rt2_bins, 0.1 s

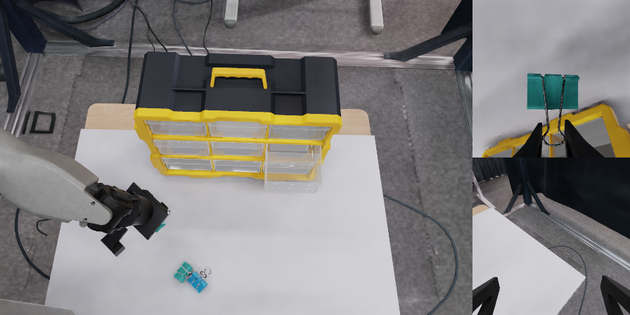R 440 -236 230, 93 2 -37, 2 -100 0, 89. L 322 215 96, 34 5 -94, -13 99 1, 19. Camera 293 -88 948, 26 31 -91, 76 -65 0

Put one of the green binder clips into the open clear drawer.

0 128 128 128 128 128 128 0 128 128 127 128 128 128 255
